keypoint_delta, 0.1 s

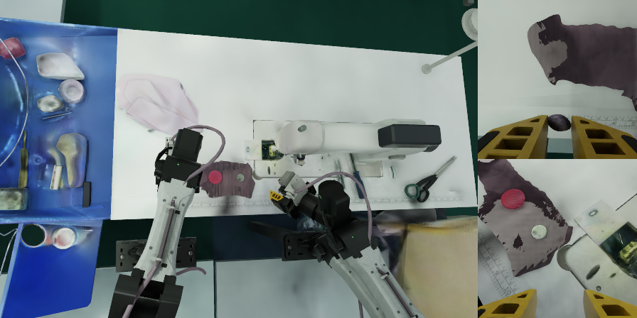R 293 855 31, -56 70 44, 61 0 79, 33. L 17 862 44, -1 100 -2, 100 1 2, 15. Camera 936, 21 97 12, 98 -21 0

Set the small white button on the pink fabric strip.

R500500500502500503497500496 L503496497487500503517500504
